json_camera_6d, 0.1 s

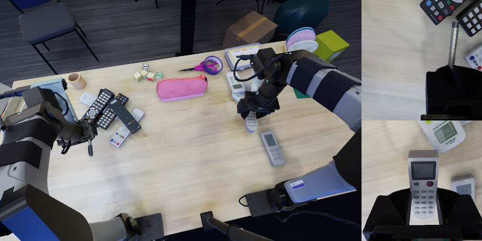R 262 -19 638, 1 44 90, 100 3 -3, 39. L -330 58 601, -10 21 97, 95 -27 16, 10. Camera 661, 0 -41 -91
{"right": {"position": [0.262, -0.019, 0.638], "rotation": [0.041, -0.895, 0.444, 0.999, 0.033, -0.027], "gripper": 0.039}, "left": {"position": [-0.330, 0.058, 0.601], "rotation": [-0.296, -0.939, 0.174, 0.950, -0.270, 0.158], "gripper": 0.010}}

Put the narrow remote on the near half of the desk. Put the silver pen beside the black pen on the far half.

{"right": {"position": [0.231, 0.026, 0.619], "rotation": [-0.036, -0.909, 0.415, 0.999, -0.034, 0.013], "gripper": 0.000}, "left": {"position": [-0.403, 0.028, 0.608], "rotation": [-0.201, -0.970, 0.139, 0.975, -0.183, 0.128], "gripper": 0.000}}
